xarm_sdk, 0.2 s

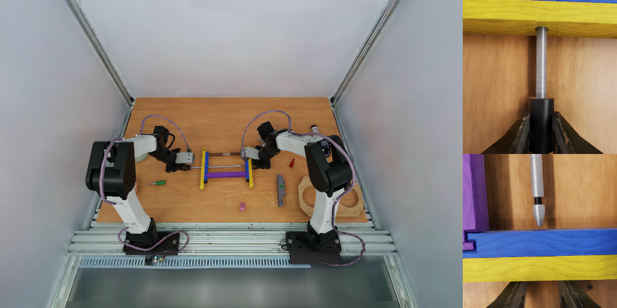R 328 -101 16, 0 37 -93, 100 -2 -1, 25. L 316 211 20, 2 -48 -88, -100 -4 0, 18. Camera -107 4 858, 51 0 -86, 0 -100 0
right.set_servo_cartesian([327.6, -100.9, 16.0, -179.6, -22.0, 88.9])
right.set_gripper_position(228)
left.set_servo_cartesian([316.4, 211.4, 19.5, -179.8, -28.8, -87.9])
left.set_gripper_position(162)

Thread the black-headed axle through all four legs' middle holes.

right.set_servo_cartesian([327.8, -100.6, 16.0, -179.5, -22.0, 88.9])
right.set_gripper_position(223)
left.set_servo_cartesian([316.6, 208.2, 18.6, -179.9, -28.7, -87.9])
left.set_gripper_position(0)
